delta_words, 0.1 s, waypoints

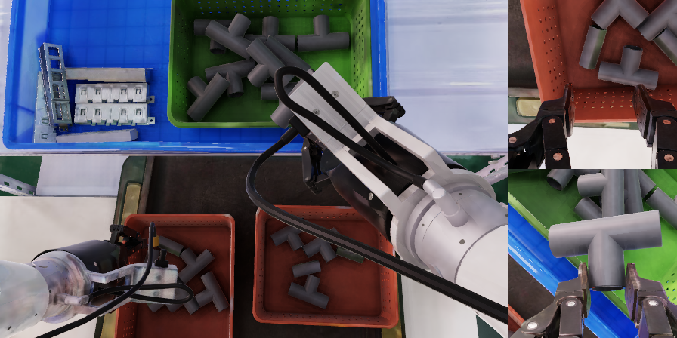R 47 462 191, -28 73 62, 72 -27 64, 22. L -224 680 36, 8 98 18, -13 19 -97, 40. Camera 896, -6 96 27, 100 6 0

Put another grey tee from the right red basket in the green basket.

R down 2 away 28 tipaway 3 cw 3 tipleft 2 close 22 L left 5 down 26 near 10 tipnear 2 cw 4 tipleft 2 open 1
